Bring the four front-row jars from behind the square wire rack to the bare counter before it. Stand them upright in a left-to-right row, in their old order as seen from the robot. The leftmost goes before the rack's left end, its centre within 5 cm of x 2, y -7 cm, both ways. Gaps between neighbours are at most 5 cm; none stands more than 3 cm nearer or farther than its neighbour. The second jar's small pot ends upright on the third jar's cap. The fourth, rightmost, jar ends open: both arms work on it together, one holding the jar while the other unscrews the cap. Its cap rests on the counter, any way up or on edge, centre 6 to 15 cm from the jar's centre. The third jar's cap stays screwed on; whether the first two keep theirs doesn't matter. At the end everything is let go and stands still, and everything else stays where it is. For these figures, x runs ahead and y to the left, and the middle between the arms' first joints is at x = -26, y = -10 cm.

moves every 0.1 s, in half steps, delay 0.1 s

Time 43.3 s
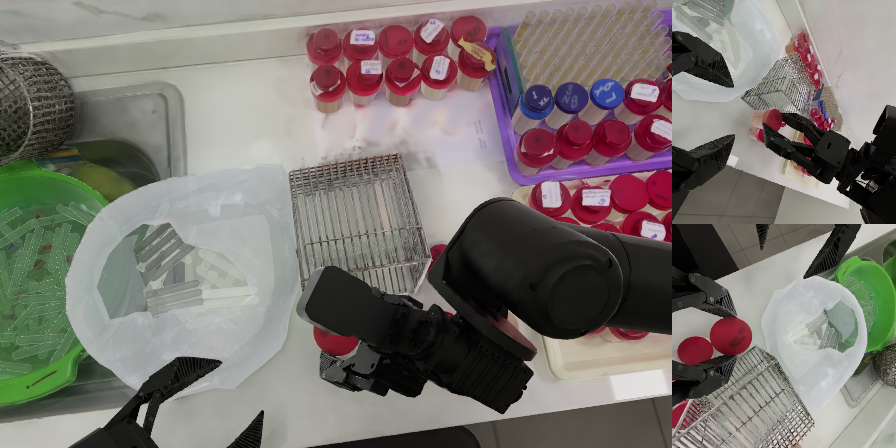C571 R497684276458588521541498591049e600627265 L476671262562553558569500427068e382573205

R502580486
R502558486
R499538492
R501532492
R501518494498500500517
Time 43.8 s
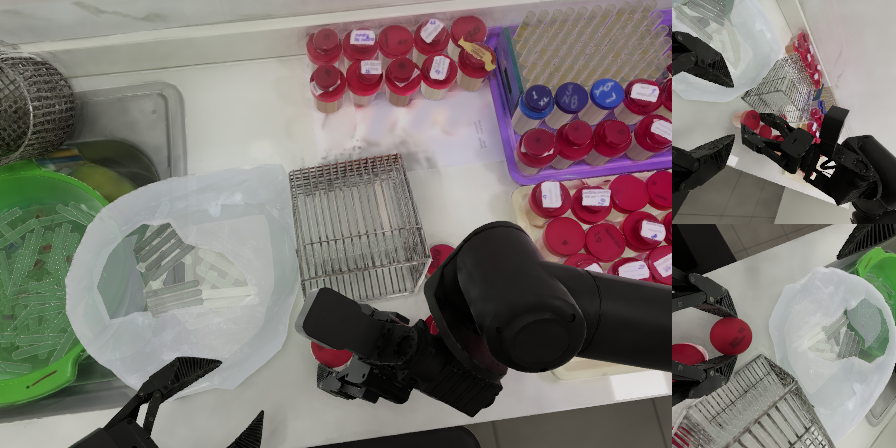C571 R497697275458589519541499591049e600632260 L476671262562553558569500427068e382573205

R501508494498500500517
R500504498500500500514
R500504498500500500506
R500504498
R503502496
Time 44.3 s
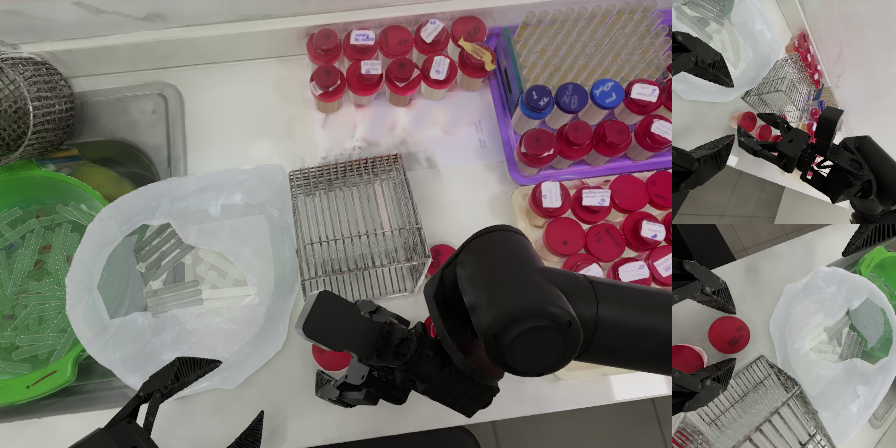C571 R497698274458589519540500591064e600633259 L476671262562553558569500427068e382573205

hold
hold
hold
hold
R509480495
R520458491
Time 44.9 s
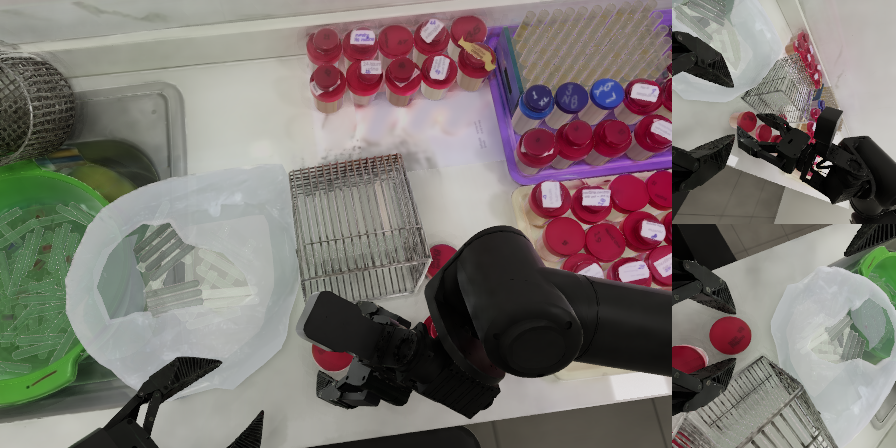C571 R498698273458589518541500591064e601632259 L476671262562553558569500427068e382573205

R534424489
R544402490
R562400507504502501500
R579408524506504503500
R599444557508508503500
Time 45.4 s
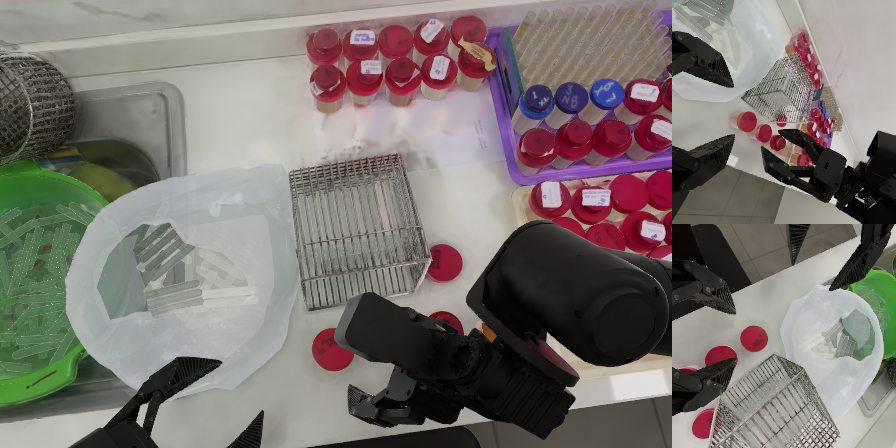C571 R511677270458589517541502591064e613622258 L476671262562553558569500427068e382573205

R610480577507508505500
R621500585506510503500
R624502579504512503500
R615502572504512501500
R610504563502510498500
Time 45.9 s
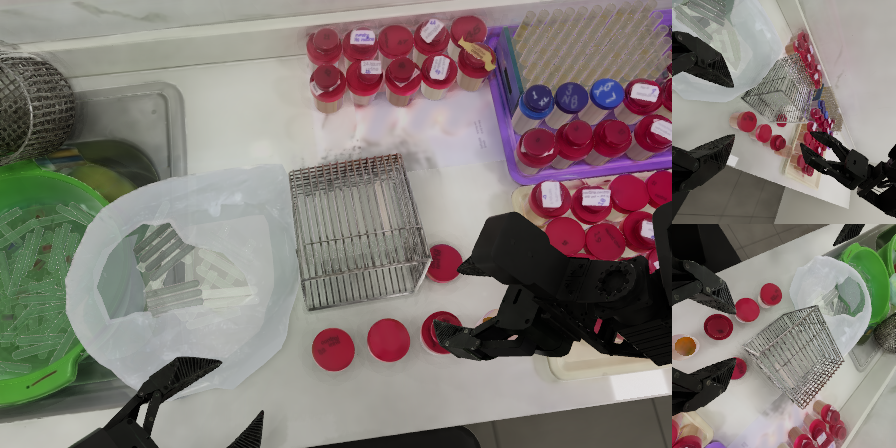C571 R533674288453585523546501589064e633604245 L476671262562553558569500427068e382573205

R582504545502506500500
R563504536502506498500
R532506513
R513502508
hold
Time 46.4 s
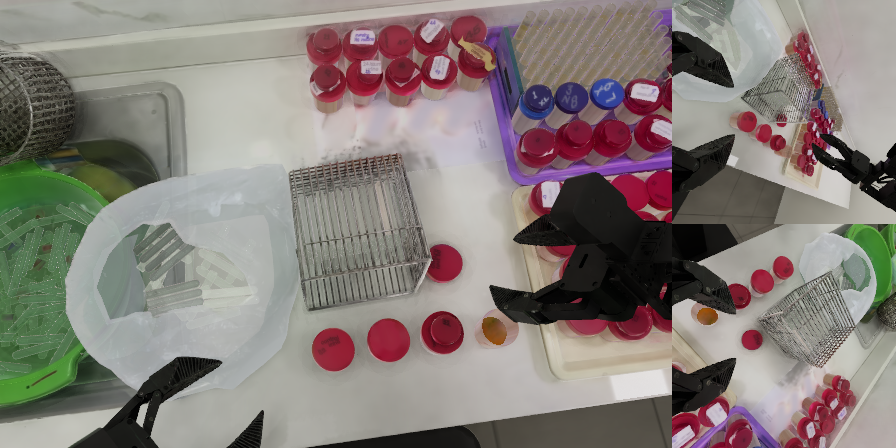C571 R548674296454585526550500587064e640589237 L476671262562553558569500427068e382573205

R501498504
R501498504
R501500504
hold
hold
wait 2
